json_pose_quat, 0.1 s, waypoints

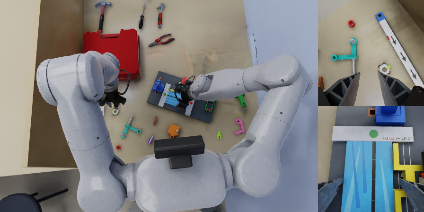R 368 -93 37, 17 35 -92, 91 -42 0, 82. L 323 225 153, -30 6 -95, 53 84 -11, 27. Camera 22 50 1057, 30 -3 -95, -10 -99 0
{"right": {"position": [0.368, -0.093, 0.037], "rotation": [0.105, -0.826, -0.527, -0.169], "gripper": 0.082}, "left": {"position": [0.323, 0.225, 0.153], "rotation": [0.154, -0.281, -0.947, 0.013], "gripper": 0.027}}

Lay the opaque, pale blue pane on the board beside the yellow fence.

{"right": {"position": [0.363, -0.098, 0.050], "rotation": [0.107, -0.828, -0.525, -0.164], "gripper": 0.083}, "left": {"position": [0.319, 0.197, 0.135], "rotation": [0.169, -0.269, -0.948, -0.003], "gripper": 0.028}}
